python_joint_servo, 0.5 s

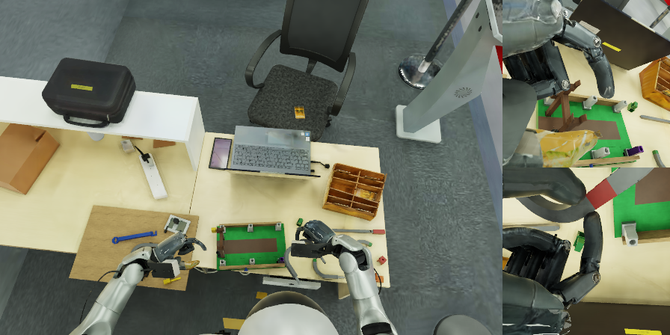R joints -28 -12 16 -95 42 50 2, 386 -118 158, -15 51 -84, 89 43 10, 10, tips 29 115 122, 18 133 131, 2 107 74, -19 110 78, -39 109 74. L joints -12 41 -18 -104 2 -26 -24, 301 200 263, -25 -86 -44, -93 34 -15, 33, tips 55 -110 116, 59 -150 129, 28 -105 68, 7 -114 72, -12 -119 68. Camera 74 43 1320, 46 1 -89, 5 -100 1
right.servo_j([-0.494, -0.203, 0.284, -1.658, 0.740, 0.879, 0.030])
right.gripper.move(0.010)
right.move_thumb(0.029, 0.115, 0.122)
right.move_index(0.018, 0.133, 0.131)
right.move_middle(0.002, 0.107, 0.074)
right.move_ring(-0.019, 0.110, 0.078)
right.move_little(-0.039, 0.109, 0.074)
left.servo_j([-0.218, 0.716, -0.307, -1.820, 0.036, -0.448, -0.428])
left.gripper.move(0.033)
left.move_thumb(0.055, -0.110, 0.116)
left.move_index(0.059, -0.150, 0.129)
left.move_middle(0.028, -0.105, 0.068)
left.move_ring(0.007, -0.114, 0.072)
left.move_little(-0.012, -0.119, 0.068)

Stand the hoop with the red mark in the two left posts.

right.servo_j([-0.521, -0.208, 0.282, -1.714, 0.609, 0.963, -0.109])
right.gripper.move(0.000)
left.servo_j([-0.312, 0.632, -0.397, -1.923, -0.190, -0.373, -0.443])
left.gripper.move(0.030)
left.move_index(0.059, -0.151, 0.129)
